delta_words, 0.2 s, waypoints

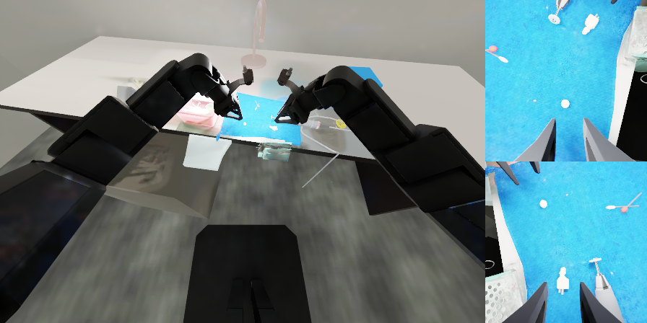R 124 317 355, -54 79 27, 44 0 90, 28. L -12 321 371, 54 84 7, 14 0 -99, 23. Base. Camera 376, 0 86 50, 100 0 0

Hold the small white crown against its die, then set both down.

R left 7 down 15 near 5 tipnear 1 tipright 1 open 1 L right 14 down 6 cw 2 tipleft 1 open 2 B499500500
